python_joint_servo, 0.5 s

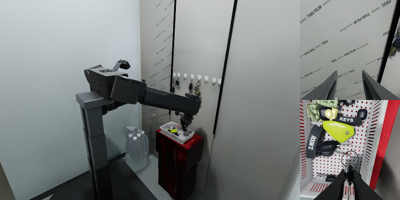R joints -70 16 91 -41 -36 66 29, 642 -117 265, -5 19 -98, 98 18 -2, 15. L joints 14 -31 -23 112 22 33 -25, 614 269 488, 100 6 -2, 6 -100 -1, 42. Torso joints 139. Base. Camera -209 -788 878, 57 74 -34, 79 -61 0
right.servo_j([-1.217, 0.275, 1.593, -0.719, -0.625, 1.147, 0.514])
right.gripper.move(0.015)
left.servo_j([0.242, -0.547, -0.400, 1.963, 0.389, 0.583, -0.441])
left.gripper.move(0.042)
torso.move(0.139)
base.move(0.000, 0.000, 0.000)

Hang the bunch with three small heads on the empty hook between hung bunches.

right.servo_j([-1.237, 0.299, 1.541, -0.767, -0.691, 1.159, 0.604])
right.gripper.move(0.000)
left.gripper.move(0.044)
